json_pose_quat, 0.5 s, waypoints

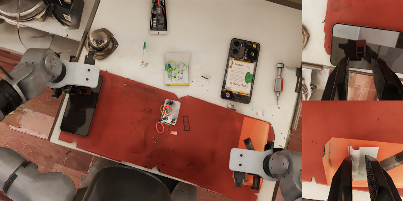R 188 -222 23, -4 28 -96, 99 15 0, 14. L 246 213 55, 4 -27 -96, -98 -19 1, 26. Camera 101 -11 932, 18 6 -98, 30 -95 0
{"right": {"position": [0.188, -0.222, 0.023], "rotation": [0.111, -0.645, -0.750, -0.094], "gripper": 0.014}, "left": {"position": [0.246, 0.213, 0.055], "rotation": [0.091, 0.764, -0.631, 0.102], "gripper": 0.026}}

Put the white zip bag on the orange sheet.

{"right": {"position": [0.186, -0.224, 0.021], "rotation": [0.110, -0.648, -0.748, -0.090], "gripper": 0.000}}
